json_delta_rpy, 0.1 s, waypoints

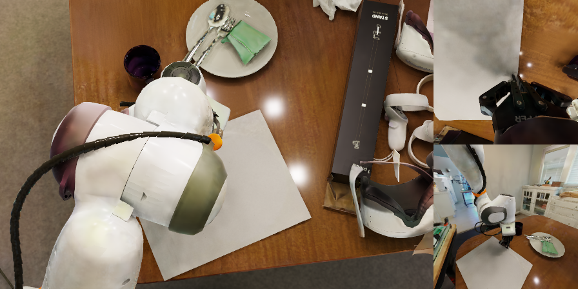R 472 -132 19, 0 0 -100, 91 42 0, 9. Camera 15 -216 1390, 31 1 -95, 4 -100 0

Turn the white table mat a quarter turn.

{"arm": {"position": {"x": 20.5, "y": -43.1, "z": -0.1}, "rotation": {"roll": 0.0, "pitch": 0.0, "yaw": -20.7}, "grip": 0.00}}
